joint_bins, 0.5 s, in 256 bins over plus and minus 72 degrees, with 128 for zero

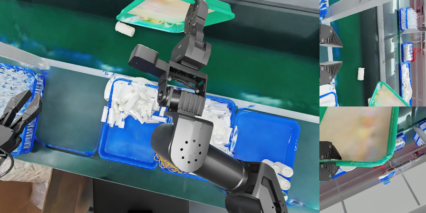R joints -53 -38 47 -111 15 75 17, 703 -263 349, 93 -17 -31, 20 -48 86, 4. L joints 8 69 7 -136 86 39 29, 489 230 238, 80 -26 -53, -31 -95 0, 29. Camera 450 -203 871, 1 7 -100, -1 -100 -7

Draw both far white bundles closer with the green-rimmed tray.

117 139 161 171 156 115 115 0 127 126 127 128 128 129 128 71
